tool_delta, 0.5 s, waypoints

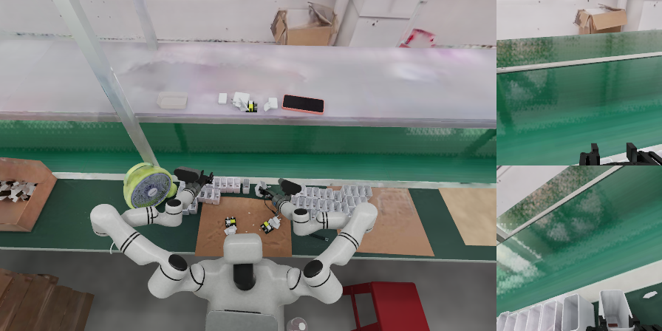R 87 1067 584, -35 61 71, 86 52 -2, 30. L -181 1014 636, 20 55 81, 97 0 -24, 39. Camera 1146, 1 83 56, 100 -1 0

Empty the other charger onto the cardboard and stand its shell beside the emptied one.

R500487521479520469470 L500500500500500500499
